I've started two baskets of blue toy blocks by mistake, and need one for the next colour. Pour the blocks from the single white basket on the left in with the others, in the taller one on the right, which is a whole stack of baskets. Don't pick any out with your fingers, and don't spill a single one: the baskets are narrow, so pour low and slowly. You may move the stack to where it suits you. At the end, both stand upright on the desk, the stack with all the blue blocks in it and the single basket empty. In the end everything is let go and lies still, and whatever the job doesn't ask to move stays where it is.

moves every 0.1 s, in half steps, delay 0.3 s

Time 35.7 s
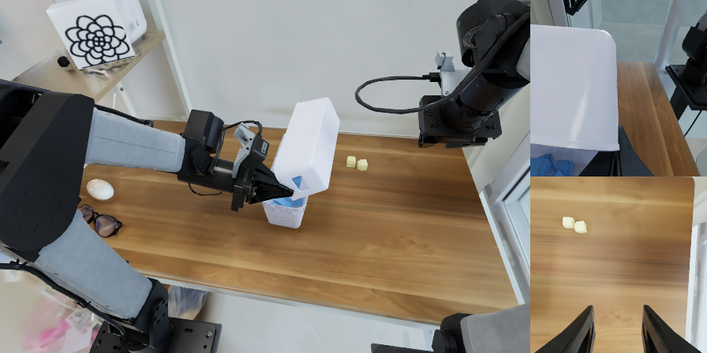C546 R568591352504591541599500489041 L506605341596523485486494401001

L500496503
hold
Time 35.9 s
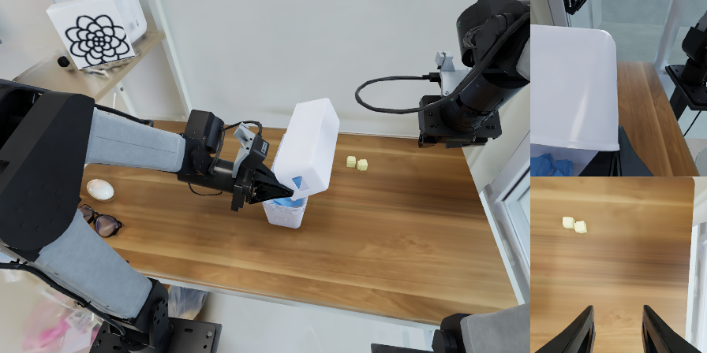C546 R568591352504591541599500489041 L506605341596523485486493401001

hold
hold
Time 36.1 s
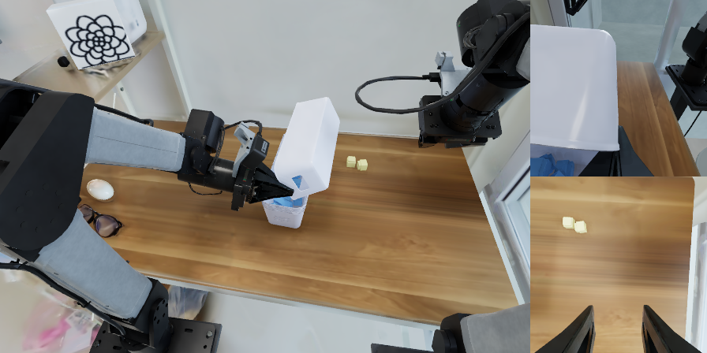C546 R568591352504591541599500489041 L506604341596523485486494401001

hold
L500476500506500505500
